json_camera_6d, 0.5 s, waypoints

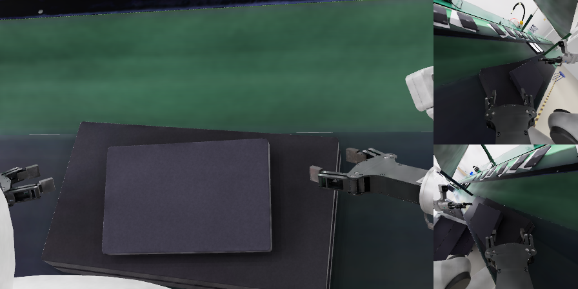R 163 28 763, -64 -18 74, 76 -30 58, 69. L -265 51 842, 84 -26 48, 53 21 -82, 70. Camera 859, -19 -46 -87
{"right": {"position": [0.163, 0.028, 0.763], "rotation": [-0.123, -0.936, -0.329, 0.756, -0.304, 0.580], "gripper": 0.069}, "left": {"position": [-0.265, 0.051, 0.842], "rotation": [-0.114, -0.942, -0.316, 0.530, 0.211, -0.821], "gripper": 0.070}}

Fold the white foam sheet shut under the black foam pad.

{"right": {"position": [0.170, 0.023, 0.762], "rotation": [-0.124, -0.935, -0.333, 0.764, -0.304, 0.569], "gripper": 0.071}, "left": {"position": [-0.272, 0.048, 0.843], "rotation": [-0.114, -0.940, -0.322, 0.542, 0.213, -0.813], "gripper": 0.071}}
